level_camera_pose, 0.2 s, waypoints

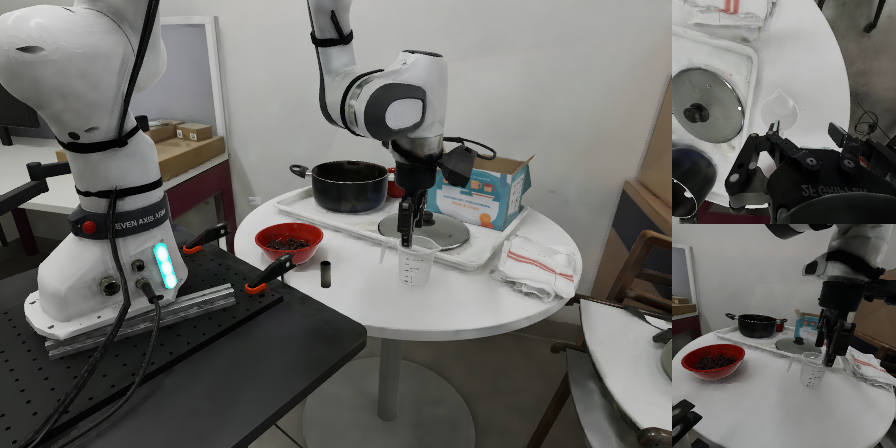R 150 358 744, 4 100 8, -39 9 -92, 84. Camera 482, 0 40 91, 100 0 0
R537589436504600508461509408084

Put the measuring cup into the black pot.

R538590436504600508461509408084
